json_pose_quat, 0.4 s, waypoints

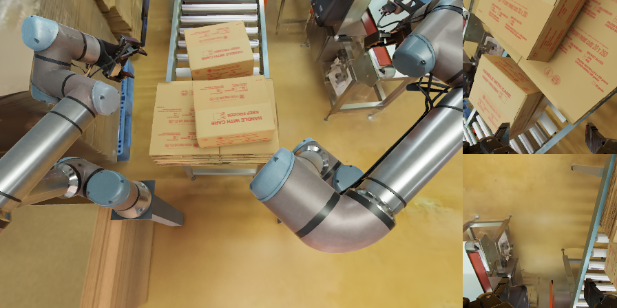R 370 -469 1280, 49 -3 -87, 1 100 -3, 88. L 411 308 1177, 43 -42 -80, -51 62 -59, 88. Camera -182 -2 1822, 36 -1 -93, -2 -100 0
{"right": {"position": [0.370, -0.469, 1.280], "rotation": [0.253, 0.000, 0.967, -0.017], "gripper": 0.088}, "left": {"position": [0.411, 0.308, 1.177], "rotation": [0.134, -0.330, 0.890, -0.284], "gripper": 0.088}}

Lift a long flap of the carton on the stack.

{"left": {"position": [0.383, 0.231, 1.130], "rotation": [-0.047, -0.501, 0.774, -0.385]}}
